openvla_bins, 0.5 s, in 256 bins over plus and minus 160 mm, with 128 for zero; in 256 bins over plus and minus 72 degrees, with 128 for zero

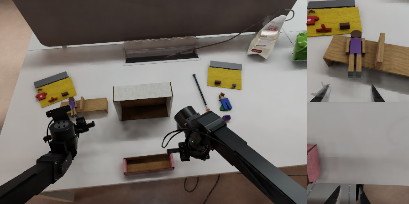R 128 185 672, 1 51 86, 100 -8 4, 20. L -309 70 741, -28 -44 85, 94 -29 16, 45. Camera 748, 0 -51 -86

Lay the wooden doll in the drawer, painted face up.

123 123 123 131 119 121 59 127 126 134 128 128 128 133
